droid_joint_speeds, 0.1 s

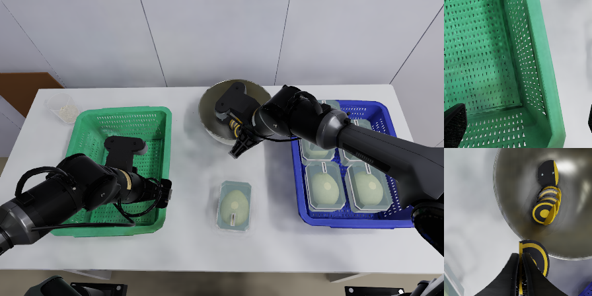R joints 40 106 -80 -11 41 -6, 364 -24 164, 38 23 -90, 76 -63 16, 2. L joints -31 69 -40 9 48 -28, 219 200 168, 29 -4 -96, -16 -99 -1, 99. Camera 1 5 728, 50 4 -87, 2 -100 -4

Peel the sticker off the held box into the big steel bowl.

[-0.27, 1.05, -1.54, 0.22, 0.59, 0.29, 1.00, 0.00, 0.02, -0.03, -0.02, 0.03, 0.02, 0.00]
